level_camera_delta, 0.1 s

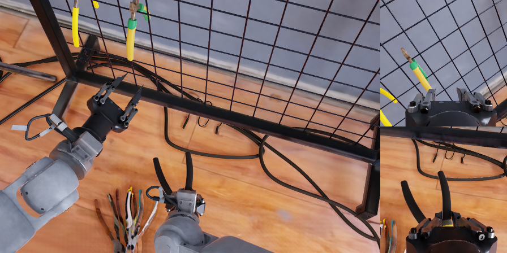R -6 1172 338, 5 81 59, 99 2 -11, 18. L -121 878 489, 41 29 87, 71 49 -50, 40. Camera 1254, 0 92 40, 100 0 0

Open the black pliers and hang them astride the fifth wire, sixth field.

R500478515503492504482 L504521484509509513500
